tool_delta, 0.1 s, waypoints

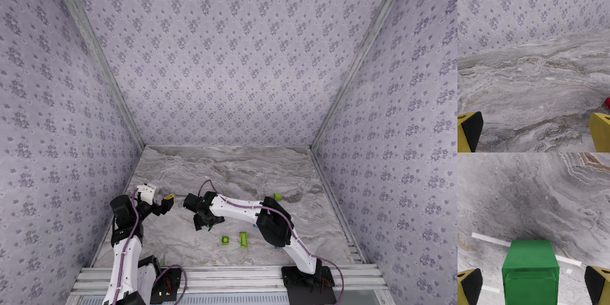R -69 849 334, -3 99 13, 94 -2 33, 77. L -263 688 402, 42 27 87, 90 -1 -43, 81. Camera 875, 2 73 68, 100 -3 0

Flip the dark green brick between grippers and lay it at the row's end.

R515496494501503503481 L500500501499500500501
